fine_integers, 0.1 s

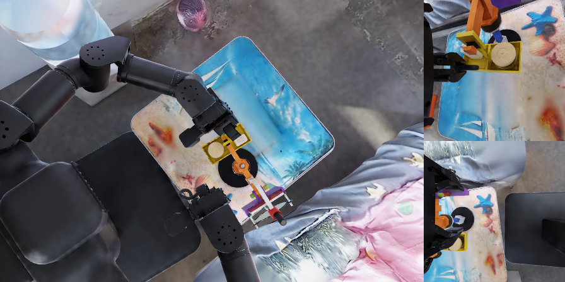R 284 -178 277, 2 0 -100, 14 99 0, 71. L 494 -26 171, 23 -22 -95, 10 97 -20, 12. Camera 313 -153 1497, 7 9 -99, 78 -62 0
28390,-17813,27741,2167,31124,26,7128,49360,-2582,17068,1133,28767,-3073,1169

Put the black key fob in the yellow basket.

28398,-17831,27741,2177,31131,20,7172,49548,-3099,17063,1273,28671,-3019,0
